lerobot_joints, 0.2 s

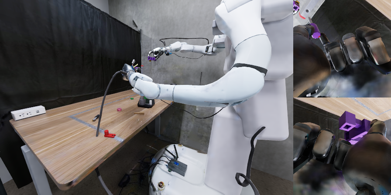R joints -48 -85 -2 -117 20 1 21, 563 -188 396, 16 60 -78, -96 -7 -25, 66, tips -31 -124 247, -30 -206 247, -5 -143 145, 21 -138 143, 37 -147 131. L joints 75 27 -10 -106 -14 -23 -25, 481 187 299, 17 -99 0, 99 17 0, 12, tips -39 155 227, -40 180 226, -20 155 132, 0 156 130, 15 166 116. Camera 20 779 294, 52 -82 -26, -84 -54 0
{"right_j1.pos": -48.1, "right_j2.pos": -85.2, "right_j3.pos": -1.8, "right_j4.pos": -116.9, "right_j5.pos": 19.5, "right_j6.pos": 0.6, "right_j7.pos": 21.2, "right_grip.pos": 69, "right_thumb_x.pos": -30.5, "right_thumb_y.pos": -124.4, "right_thumb_z.pos": 246.8, "right_index_x.pos": -29.8, "right_index_y.pos": -206.4, "right_index_z.pos": 247.0, "right_middle_x.pos": -5.1, "right_middle_y.pos": -142.6, "right_middle_z.pos": 144.7, "right_ring_x.pos": 20.6, "right_ring_y.pos": -137.5, "right_ring_z.pos": 143.3, "right_little_x.pos": 36.7, "right_little_y.pos": -147.4, "right_little_z.pos": 131.1, "left_j1.pos": 75.1, "left_j2.pos": 26.7, "left_j3.pos": -9.9, "left_j4.pos": -106.4, "left_j5.pos": -14.5, "left_j6.pos": -23.2, "left_j7.pos": -24.6, "left_grip.pos": 13, "left_thumb_x.pos": -39.2, "left_thumb_y.pos": 155.4, "left_thumb_z.pos": 226.9, "left_index_x.pos": -40.0, "left_index_y.pos": 179.6, "left_index_z.pos": 226.2, "left_middle_x.pos": -19.8, "left_middle_y.pos": 154.7, "left_middle_z.pos": 132.4, "left_ring_x.pos": 0.2, "left_ring_y.pos": 155.7, "left_ring_z.pos": 130.3, "left_little_x.pos": 14.7, "left_little_y.pos": 165.9, "left_little_z.pos": 115.8}

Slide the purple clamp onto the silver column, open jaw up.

{"right_j1.pos": -54.5, "right_j2.pos": -81.3, "right_j3.pos": 3.8, "right_j4.pos": -119.6, "right_j5.pos": 25.4, "right_j6.pos": -1.5, "right_j7.pos": 18.4, "right_grip.pos": 23, "right_thumb_x.pos": -30.6, "right_thumb_y.pos": -124.1, "right_thumb_z.pos": 246.8, "right_index_x.pos": -29.7, "right_index_y.pos": -206.4, "right_index_z.pos": 247.0, "right_middle_x.pos": -5.0, "right_middle_y.pos": -142.4, "right_middle_z.pos": 144.9, "right_ring_x.pos": 20.5, "right_ring_y.pos": -137.6, "right_ring_z.pos": 143.2, "right_little_x.pos": 36.6, "right_little_y.pos": -147.5, "right_little_z.pos": 131.0, "left_j1.pos": 75.1, "left_j2.pos": 26.6, "left_j3.pos": -9.8, "left_j4.pos": -106.4, "left_j5.pos": -14.4, "left_j6.pos": -23.2, "left_j7.pos": -24.6, "left_grip.pos": 0, "left_thumb_x.pos": -39.3, "left_thumb_y.pos": 155.2, "left_thumb_z.pos": 227.0, "left_index_x.pos": -39.9, "left_index_y.pos": 179.5, "left_index_z.pos": 226.1, "left_middle_x.pos": -19.8, "left_middle_y.pos": 154.7, "left_middle_z.pos": 132.4, "left_ring_x.pos": 0.2, "left_ring_y.pos": 155.7, "left_ring_z.pos": 130.3, "left_little_x.pos": 14.7, "left_little_y.pos": 165.9, "left_little_z.pos": 115.8}
